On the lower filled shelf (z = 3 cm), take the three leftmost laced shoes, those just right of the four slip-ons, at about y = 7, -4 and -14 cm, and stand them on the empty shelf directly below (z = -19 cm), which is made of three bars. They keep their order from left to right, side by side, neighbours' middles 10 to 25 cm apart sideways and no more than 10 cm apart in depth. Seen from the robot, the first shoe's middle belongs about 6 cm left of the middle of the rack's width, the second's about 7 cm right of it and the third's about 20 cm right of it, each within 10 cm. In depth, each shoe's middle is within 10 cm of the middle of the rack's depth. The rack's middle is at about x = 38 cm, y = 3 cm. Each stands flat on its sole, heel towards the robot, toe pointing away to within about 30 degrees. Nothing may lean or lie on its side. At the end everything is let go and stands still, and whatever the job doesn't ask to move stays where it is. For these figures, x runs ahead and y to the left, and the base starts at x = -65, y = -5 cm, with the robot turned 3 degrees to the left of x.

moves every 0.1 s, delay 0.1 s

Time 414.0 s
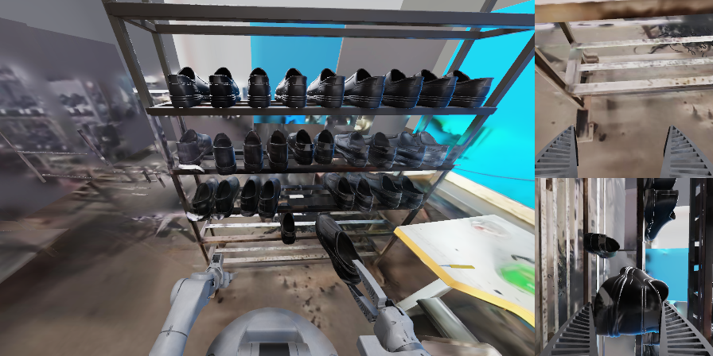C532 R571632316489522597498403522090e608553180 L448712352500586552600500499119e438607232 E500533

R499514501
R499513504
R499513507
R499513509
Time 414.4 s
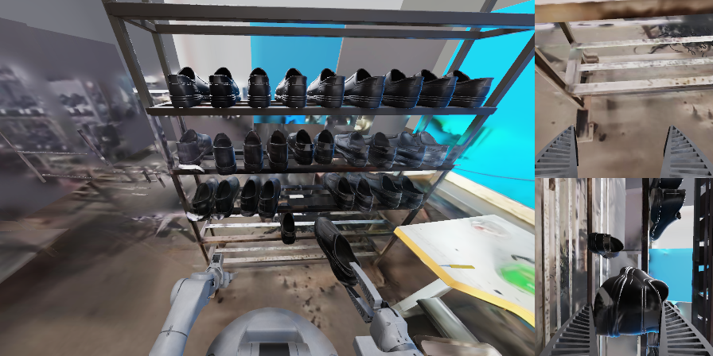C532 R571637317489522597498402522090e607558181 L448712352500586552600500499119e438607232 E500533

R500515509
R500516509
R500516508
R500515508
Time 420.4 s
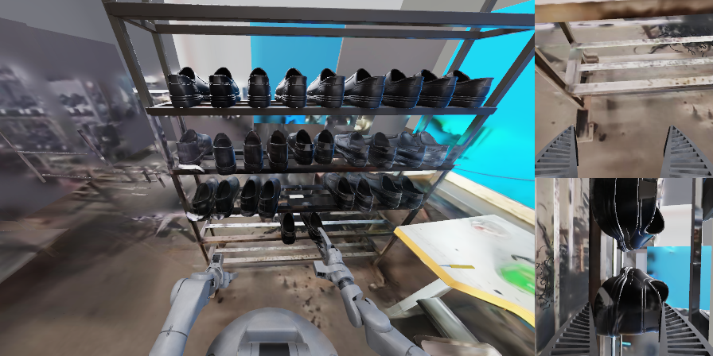C532 R570674383490519598497402519090e586604233 L448712352500586552600500499119e438607232 E500533

R499504501
R499504501
R500504501
R499504501
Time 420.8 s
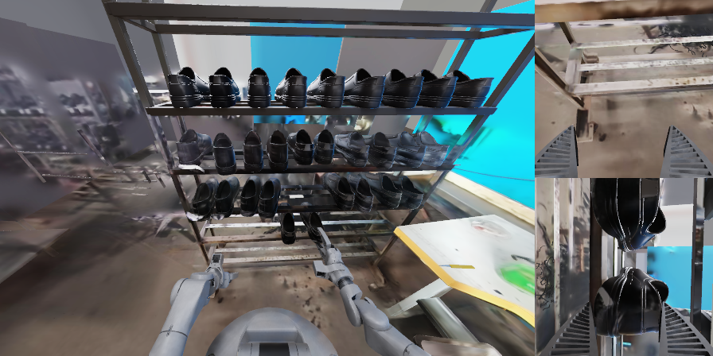C533 R570674384490519598497402519090e585605234 L448712352500586552600500499119e438607232 E500533

R499504501
R499504501
R500504501
R500504501
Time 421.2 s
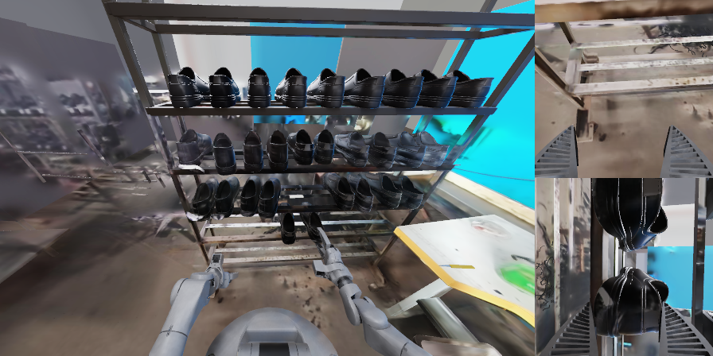C533 R570675384490519598497402519090e584605235 L448712352500586552600500499119e438607232 E500533

R499503501
R499503501
R499503500
R500503499
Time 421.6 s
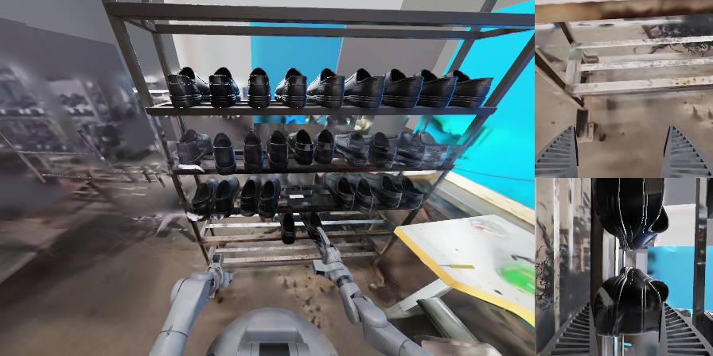C533 R570676385490519598497402519090e584605236 L448712352500586552600500499119e438607232 E500533

R500502499
R500502499
R500502499
hold
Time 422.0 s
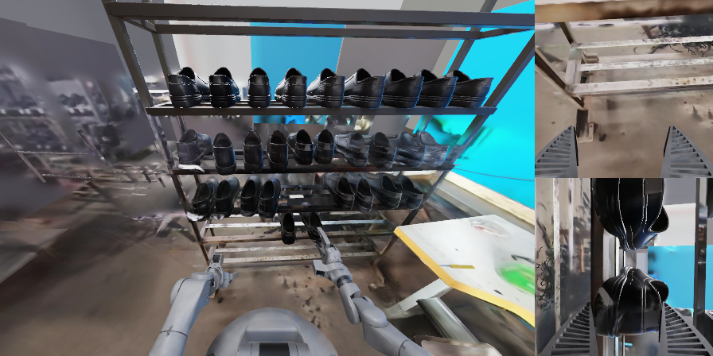C533 R570676385490519598498402519090e584605236 L448712352500586552600500499119e438607232 E500533

hold
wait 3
R500501499500500500531
R500501499500500500531
R500501500500500500528
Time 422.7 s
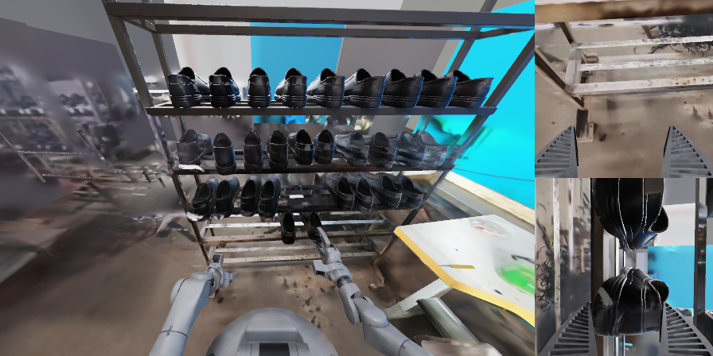C533 R570676385489519598498402519114e584605236 L448712352500586552600500499119e438607232 E500533

R500501500500500500506
hold
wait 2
R501500494
R501499488
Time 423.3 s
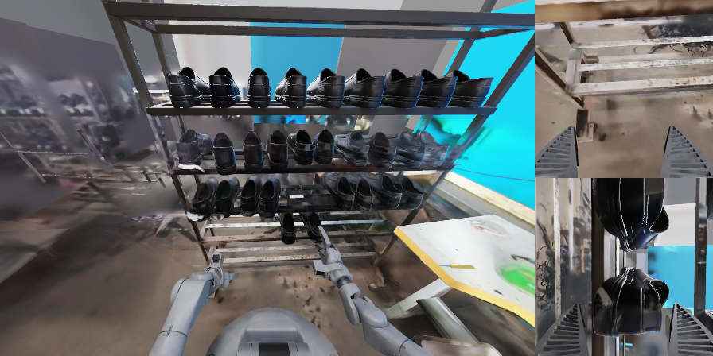C533 R569676385489519598499402519119e584605235 L448712352500586552600500499119e438607232 E500533

R502499485
R506499485
R507499485
R507499485
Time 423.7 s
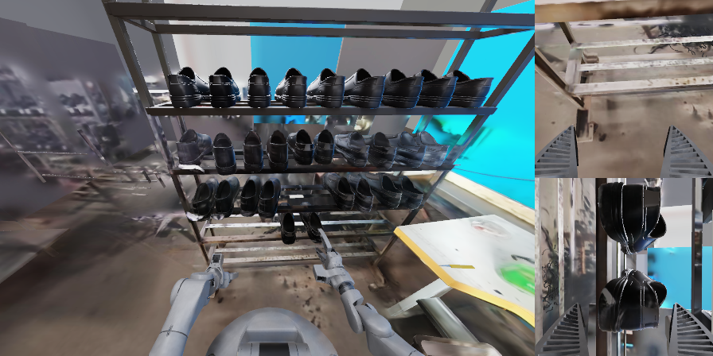C533 R569676379489519598499402519119e586604231 L448712352500586552600500499119e438607232 E500533

R506498485
R506498486
R508494489
R510490492499502499500
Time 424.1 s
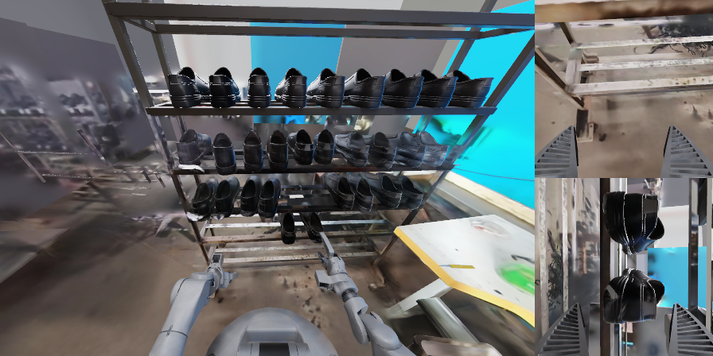C533 R569675373489519598499402519119e588603226 L448712352500586552600500499119e438607232 E500533

R510489493498502499500
R509489492498502500500
R510489492498502500500
R509490492498502499500
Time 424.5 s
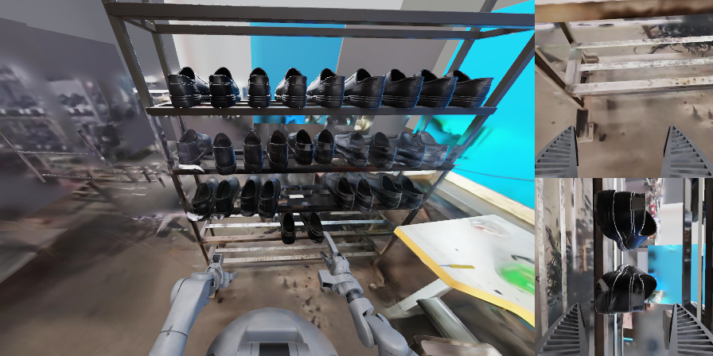C533 R572670371490521597499402521119e591600221 L448712352500586552600500499119e438607232 E500533

R509490492498502499500
R509489495498501500500
R509488498497501500500
R509487499497502499500
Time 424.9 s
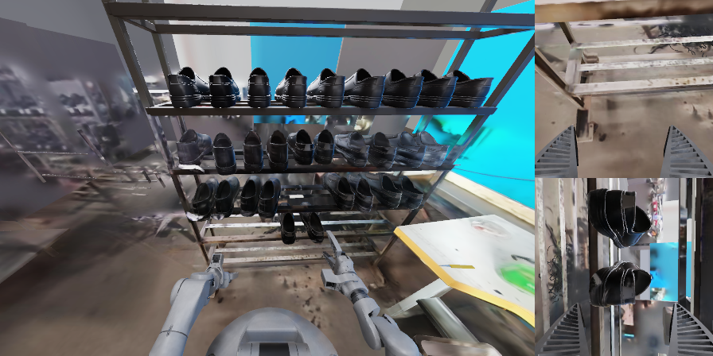C533 R574665369492523597500403523119e595597217 L448712352500586552600500499119e438607232 E500533

R509486499
R509487499498502499500
R509487499498502499500
R509486499498502500500
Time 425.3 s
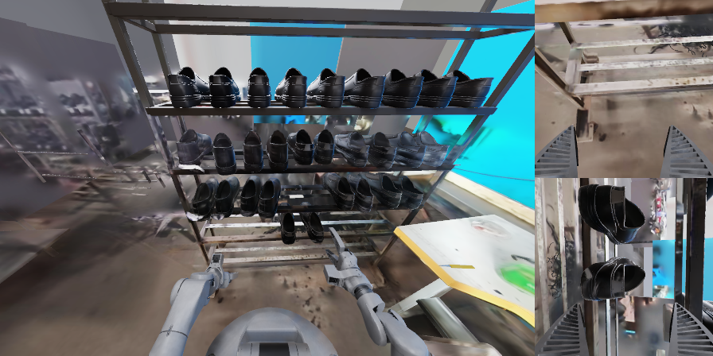C533 R576660369494526596499403526119e598594214 L448712352500586552600500499119e438607232 E500533

R509488499
R508488499498501499500
R508488499497501499500
R508486499498502500500
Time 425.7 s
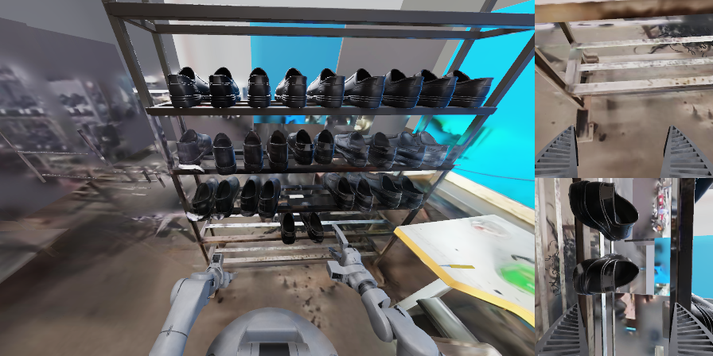C533 R578655368495528596500404529119e601592212 L448712352500586552600500499119e438607232 E500533

R508486499498502500500
R509487499497502500500
R509486499
R508486499498501499500
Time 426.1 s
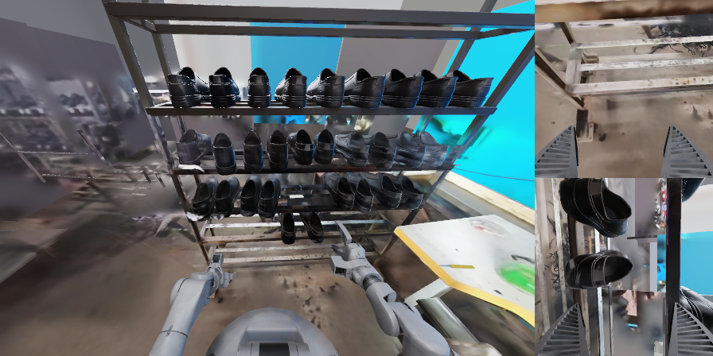C533 R581648368497531595501405531119e605589211 L448712352500586552600500499119e438607232 E500533

R507488499
R507488499498502499500
R508488499497502500500
R508485500
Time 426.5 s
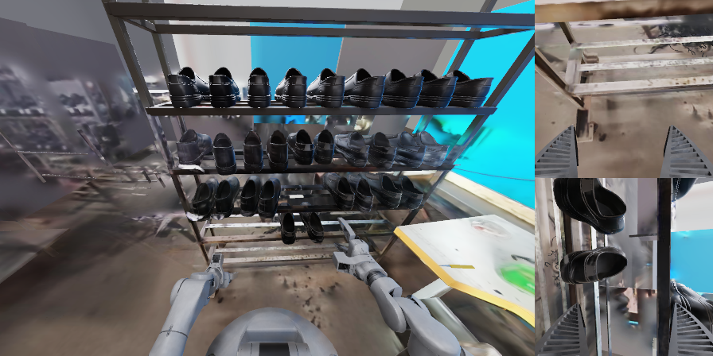C533 R583644368498534594501406534119e607586210 L448712352500586552600500499119e438607232 E500533

R507486499498501499500
R507487499497502499500
R508486500
R508486499498502500500
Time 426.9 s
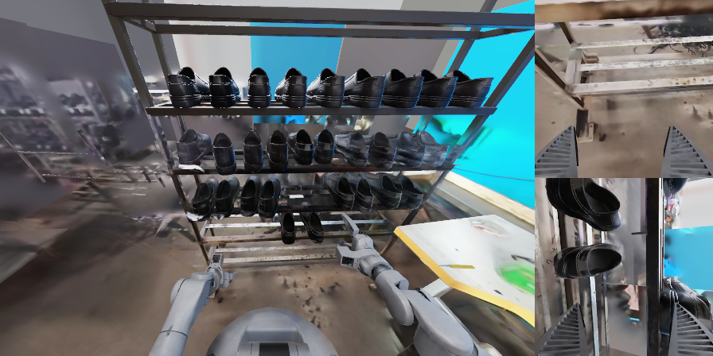C533 R585638368500536593501407536119e610584210 L448712352500586552600500499119e438607232 E500533

R507488498
R507487499498501500500
R507488499
R507487499498501499500
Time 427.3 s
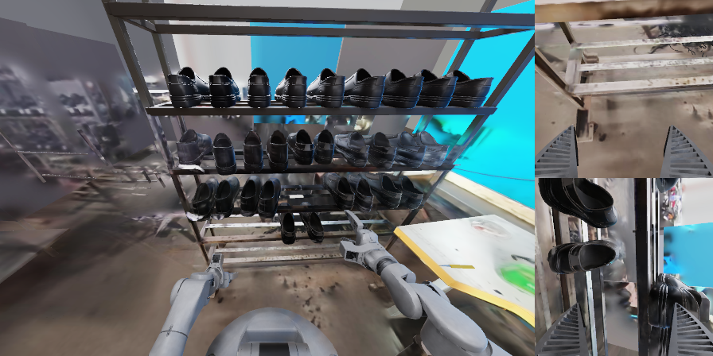C533 R587633368501539592502408539119e612582210 L448712352500586552600500499119e438607232 E500533

R507487499497502500500
R507486499498502500500
R506486499498501500500
R507487499497501500500
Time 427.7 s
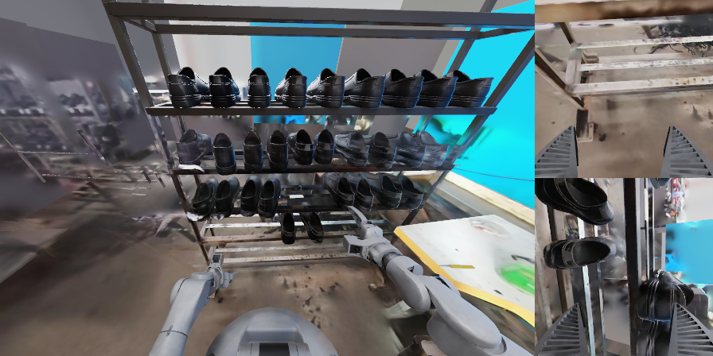C533 R590627368503542591503409542119e614579210 L448712352500586552600500499119e438607232 E500533

R506487499
R506487499498502499500
R506488498498502499500
R507483500499501499500
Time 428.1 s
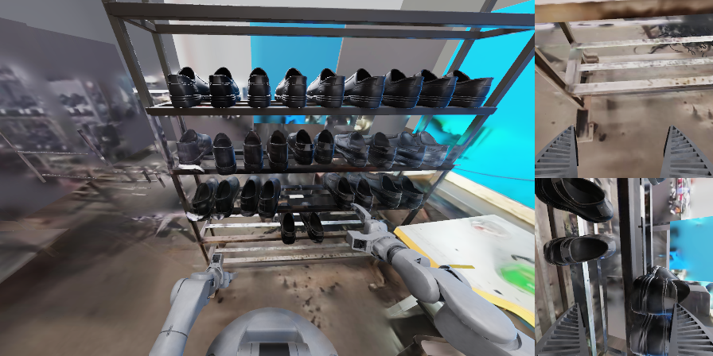C533 R591623368504544590503410544119e616577211 L448712352500586552600500499119e438607232 E500533

R507485500498501500500
R506487499497502500500
R506486499
R506484500499501500500
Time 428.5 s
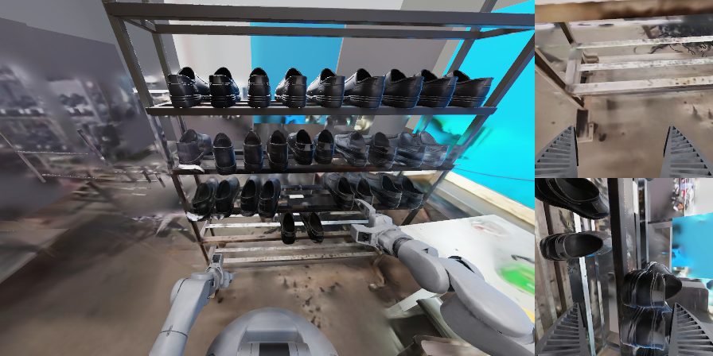C533 R594617368506546588504411546119e618576212 L448712352500586552600500499119e438607232 E500533

R506488499498501500500
R503493499
R502498499
hold
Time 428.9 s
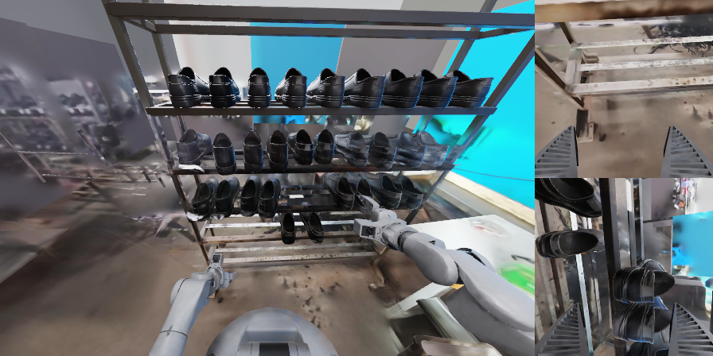C533 R595613368507548588504412548119e619575213 L448712352500586552600500499119e438607232 E500533

hold
hold
R502499500
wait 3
R500500506496500500471
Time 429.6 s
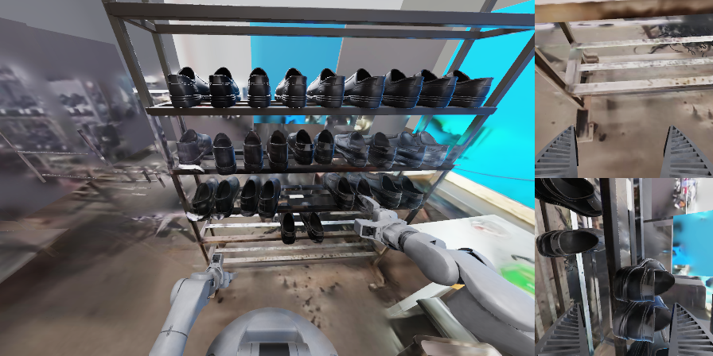C533 R596613368507548588504412548119e619575214 L448712352500586552600500499119e438607232 E500533

R500501512493500501471
R501495518493500500488
R502496517494500500500
R500497517494500500500
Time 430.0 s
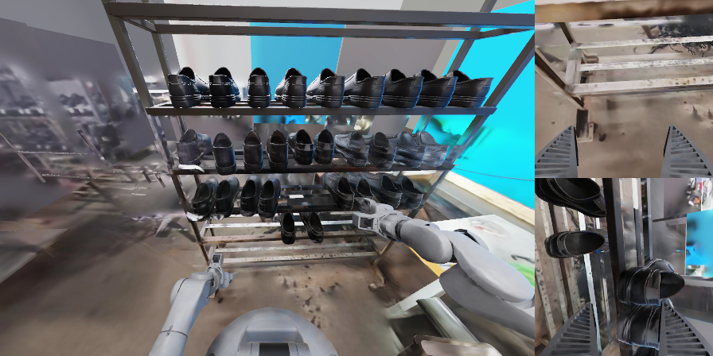C533 R595615371506557582505418557089e622574223 L448712352500586552600500499119e438607232 E500533

R500499517493500500500
R502495519494499500500
R503495518494500500500
R501497516493500500500
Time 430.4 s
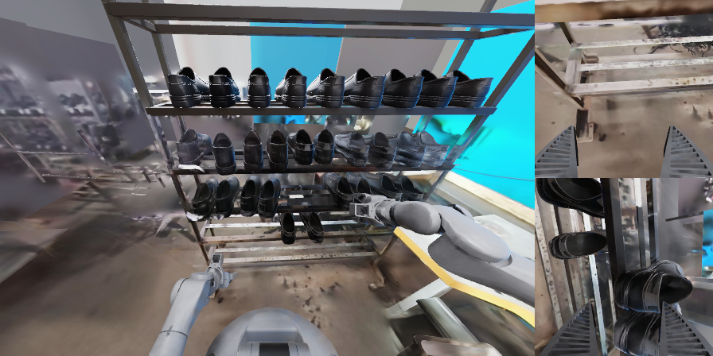C533 R595616376505566575506425566090e626572236 L448712352500586552600500499119e438607232 E500533

R502493519494500499500e501497534
R503493521494500499500e498500534
R503489522496500500500
R503494519
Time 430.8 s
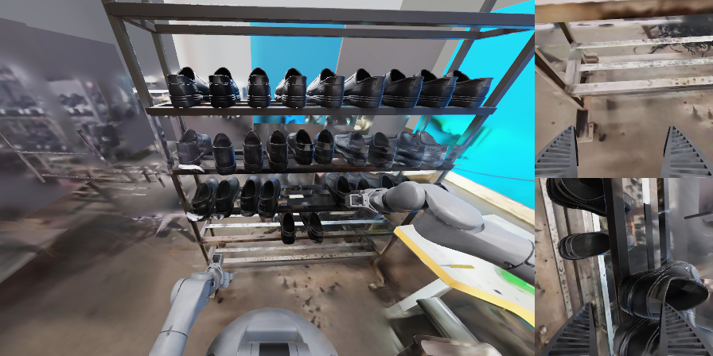C532 R595617381505575566506433574090e626571249 L448712352500585552600500499119e438607232 E500533

R502502515
R501509512
R502509512
R502510511e492513503
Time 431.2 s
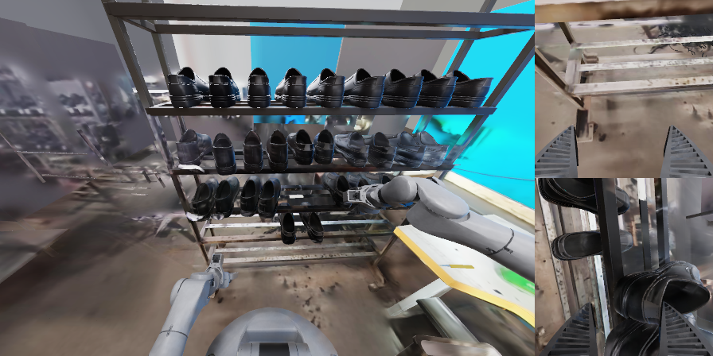C532 R595619386504575566506434575091e625572253 L448712352500585552600500499119e438607232 E500533

R502510508e492512502
R499509501
R499508497
R499507490
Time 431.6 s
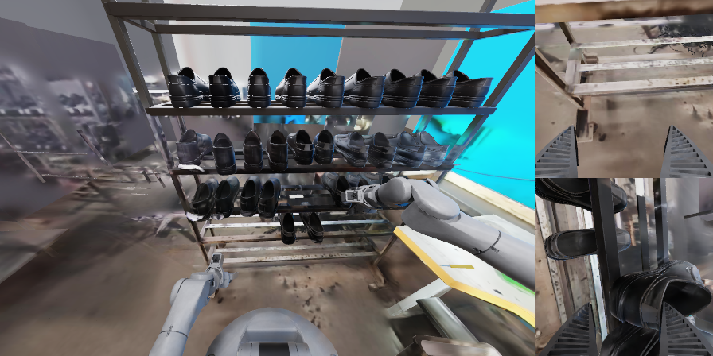C532 R596621389505574567506433574091e623575254 L448712352500585552600500499119e438607232 E500533

R498507484
R498508481
R498508482
R498508483
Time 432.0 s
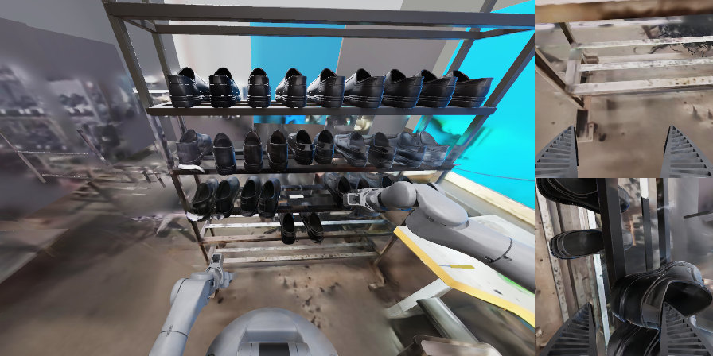C532 R596621385505573568506432573092e624574250 L448712352500585552600500499119e438607232 E500533

R497507484e498504487
R497507485e498505488
R498507487
R498507490
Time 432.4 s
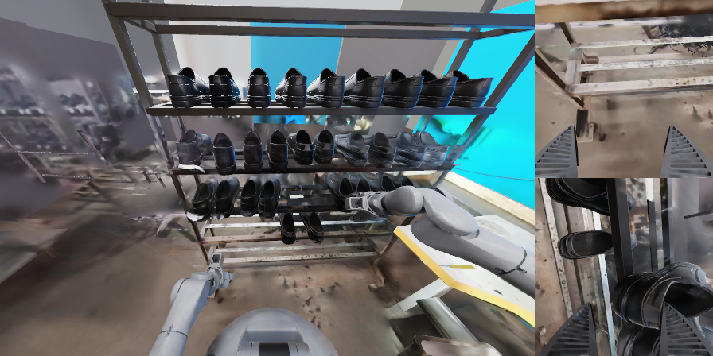C532 R595621380505574567506432573092e624575246 L448712352500585552600500499119e438607232 E500533

R499506493
R499504499506499499529
R499503503512499499529
R498506500508499500516
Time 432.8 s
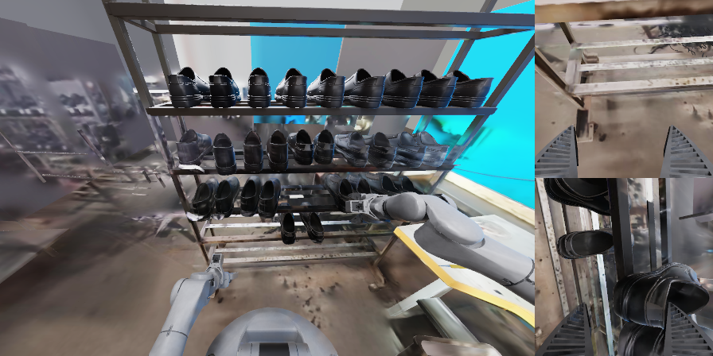C532 R595621380505567574505426567117e623577240 L448712352500585552600500499119e438607232 E500533

R499505501508500499500
R501498506512500498500
R498503502510500499500
R499504502509500499500
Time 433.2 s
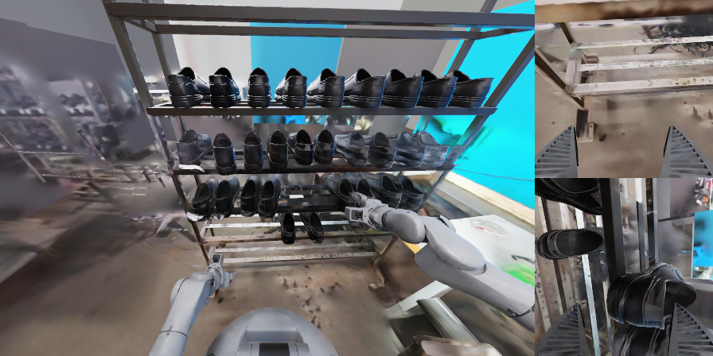C532 R595621381506558581505419558119e620580232 L448712352500585552600500499119e438607232 E500533

R500503503509500499500
R500503502509499499500
R499503502508499499500
R499504501506500499500
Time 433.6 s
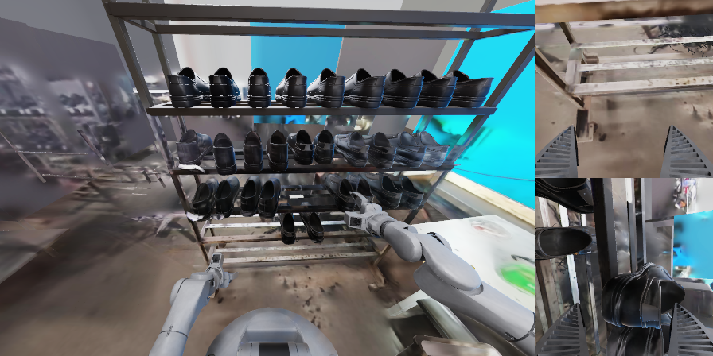C532 R595620383506546588504411546119e616583226 L448712352500585552600500499119e438607232 E500533

R499503502506500499500
R500501503506500499500
R500502502506499499500
R499501502506499499500
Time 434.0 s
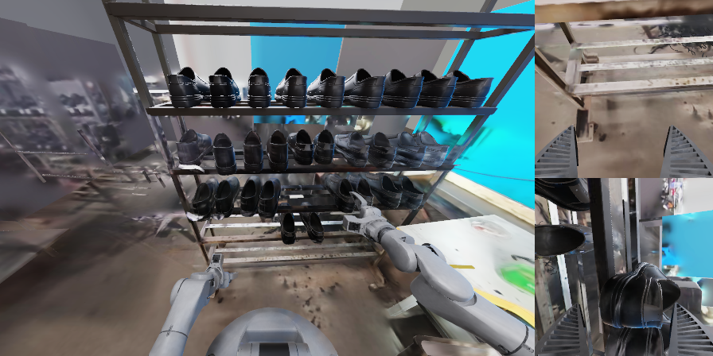C532 R596620384507538592503408538119e614585223 L448712352500585552600500499119e438607232 E500533

R498503501505500499500
R498501502505500500500
R499499503506499500500
R499500503506499499500
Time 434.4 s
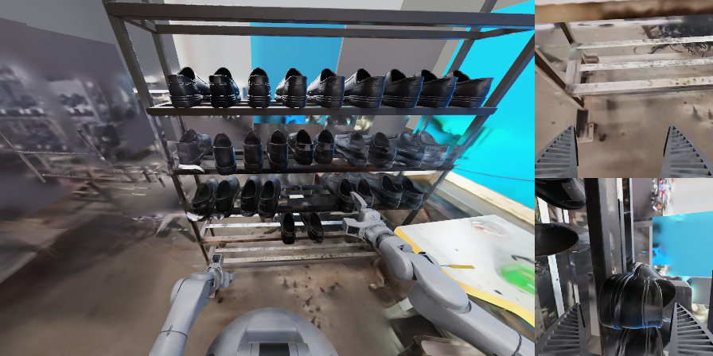C532 R596620384507531595503405531119e611587220 L448712352500585552600500499119e438607232 E500533

R498503502505500499500
R498501503505500499500
R498498504506499499500
R498499502504499499500
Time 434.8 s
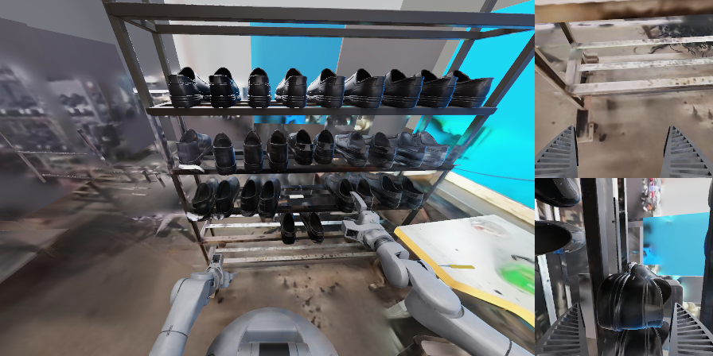C532 R596620385507524597503403524119e609589219 L448712352500585552600500499119e438607232 E500533

R498500501
R497499501
R497499501
R497500501
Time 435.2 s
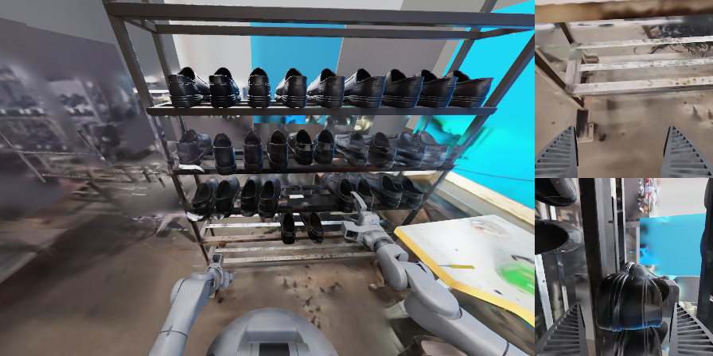C532 R596620385507522597502402522119e608589219 L448712352500585552600500499119e438607232 E500533

hold
hold
hold
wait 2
R500500500500500500460
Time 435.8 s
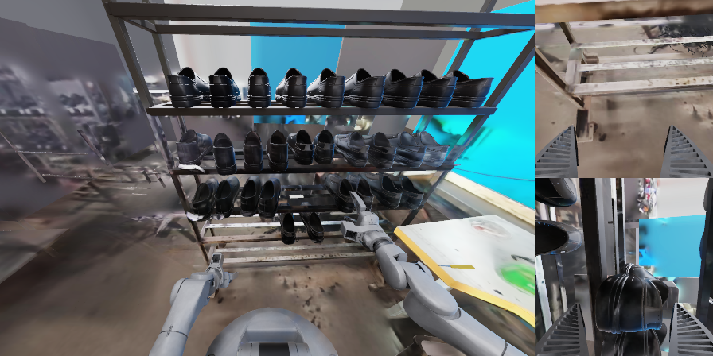C532 R595620386507522597502402522119e608590219 L448712352500585552600500499119e438607232 E500533

R500500500500500500460
R500500500500500500460
R500500500500500500460
R500500500500500500460
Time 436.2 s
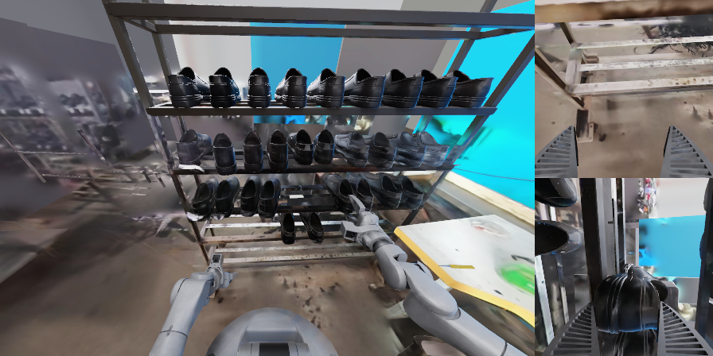C532 R595620386507522597502402521085e608590219 L448712352500585552600500499119e438607232 E500533

R500500500500500500460
R500495497
R499489494
R501485492
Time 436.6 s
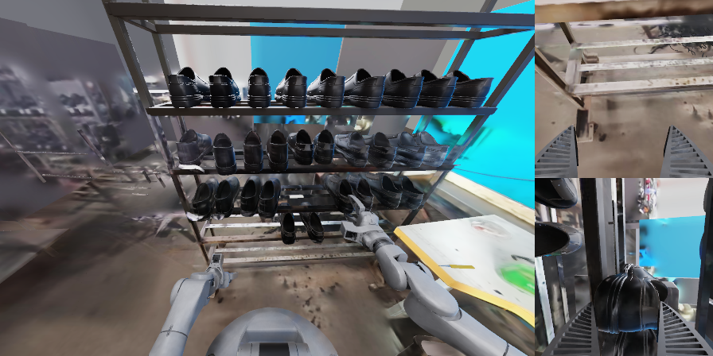C532 R595620385506522597502402522085e608589219 L448712352500585552600500499119e438607232 E500533

R501486493
R501492496
R502496499
R503496500
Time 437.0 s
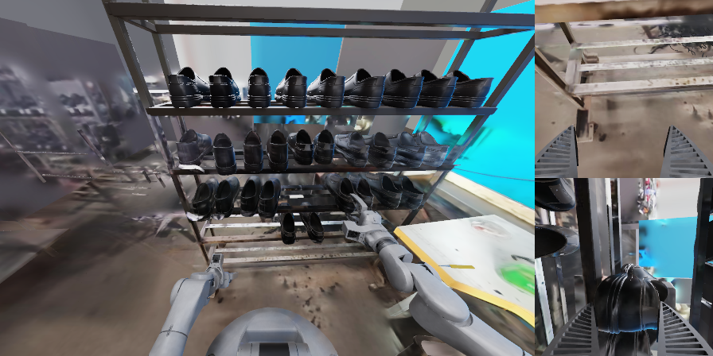C532 R594616383506522597502402522085e609587217 L448712352500585552600500499119e438607232 E500533

R503496500
R503496501
R503496501
R502497501
R501498501
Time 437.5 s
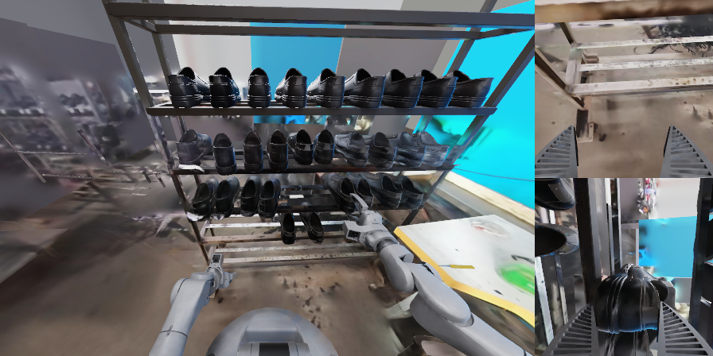C532 R595616383507522597502402522085e609587216 L448712352500585552600500499119e438607232 E500533

hold
hold
R499499494
R497499489
R496500485
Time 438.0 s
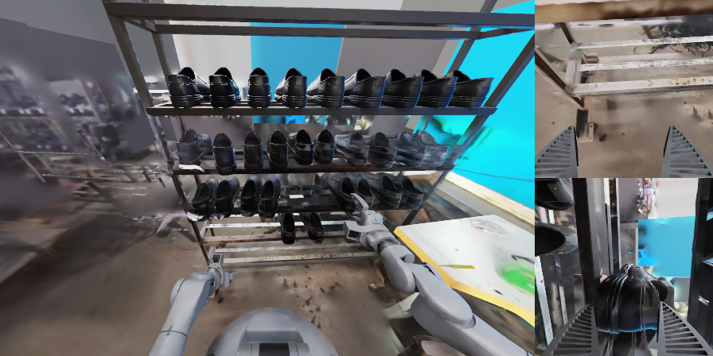C532 R595615381507522597502402522085e609587215 L448712352500585552600500499119e438607232 E500533

R496500485
R497501485
R497501484
R497501484
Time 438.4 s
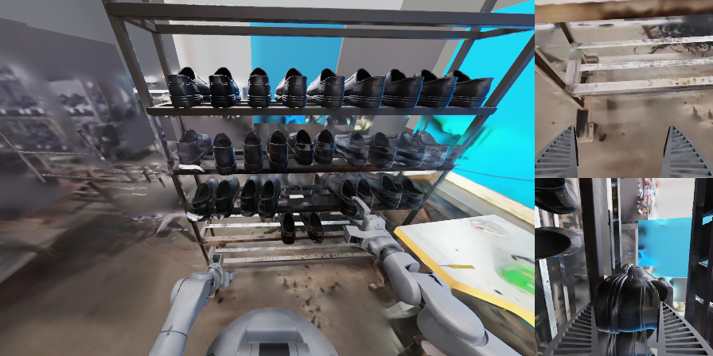C532 R593615376507522597502402522085e609585211 L448712352500585552600500499119e438607232 E500533

R496501485
R497501485
R497501485
R498501485
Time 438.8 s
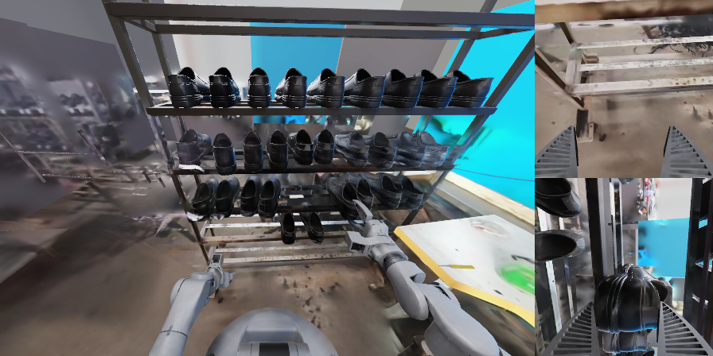C532 R592615370507522597502402522085e609582206 L448712352500585552600500499119e438607232 E500533

R498501485
R498501484
R497501484
R497501484
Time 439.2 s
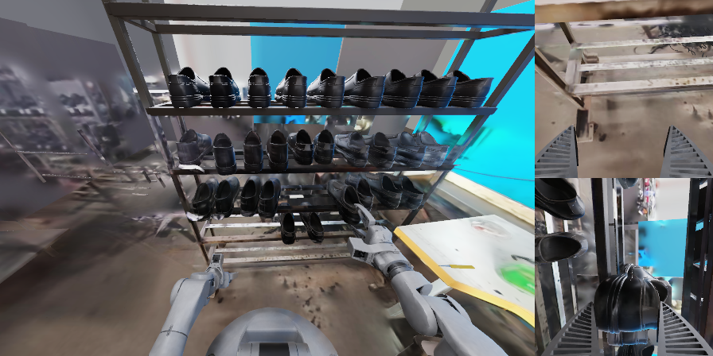C532 R591615364507522597502402522085e608579201 L448712352500585552600500499119e438607232 E500533

R498501485
R499501485
R499500484
R499501484
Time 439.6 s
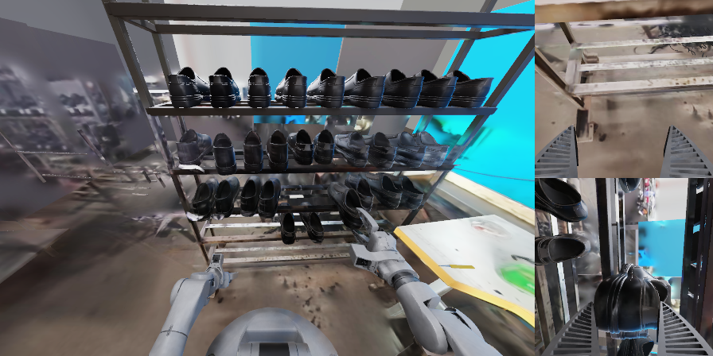C532 R590615358507522597502402521085e608576196 L448712352500585552600500499119e438607232 E500533

R498501484
R498501484
R497501484
R497502484
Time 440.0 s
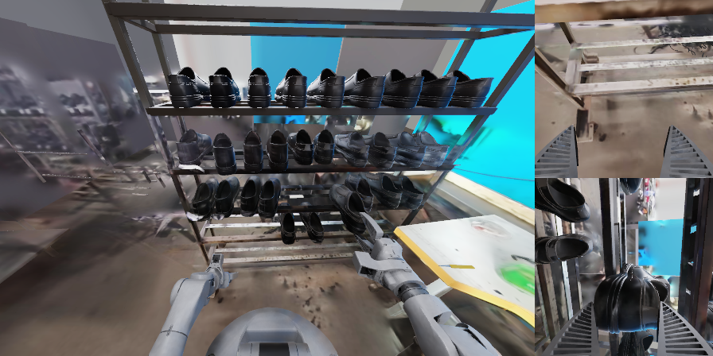C532 R590615352507522597502402521085e607572191 L448712352500585552600500499119e438607232 E500533

R497501485
R497501485
R497501485
R497501484
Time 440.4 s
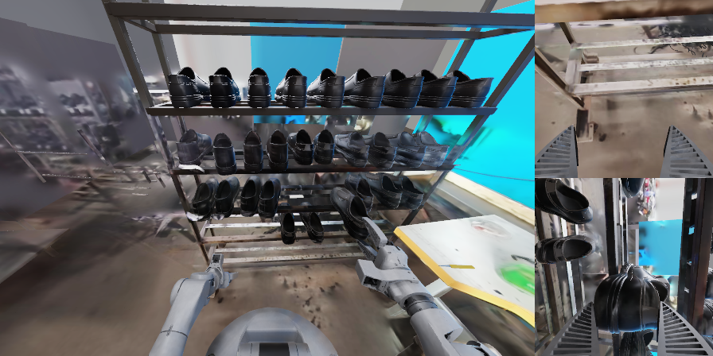C532 R589615346507522597502402522085e606567187 L448712352500585552600500499119e438607232 E500533

R497501484
R497501484
R498501484
R498501484
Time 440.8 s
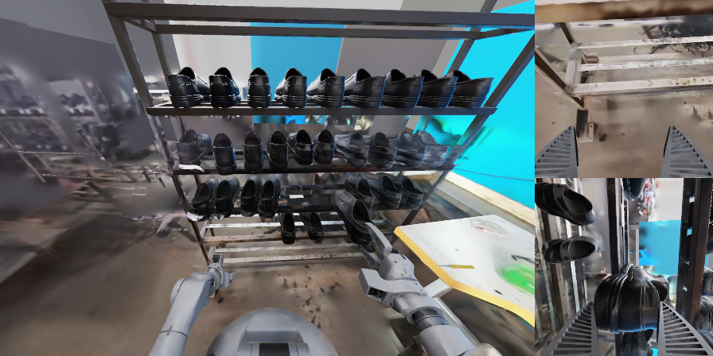C532 R589615340507522597502402521085e605563182 L448712352500585552600500499119e438607232 E500533

R497501485
R497500485
R497500485
R497501484
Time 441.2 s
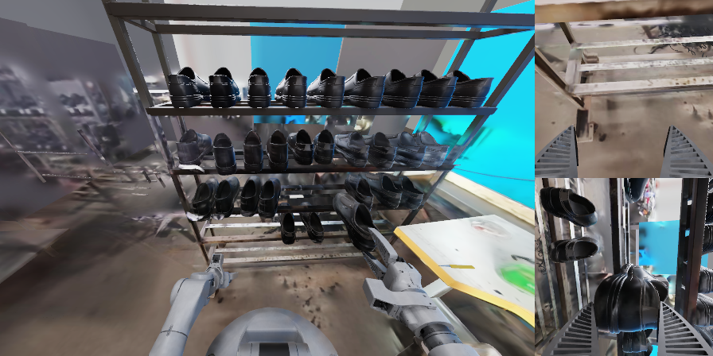C532 R588615335507522597502402521085e603558179 L448712352500585552600500499119e438607232 E500533

R497501484
R497502484
R497502484
R497502484
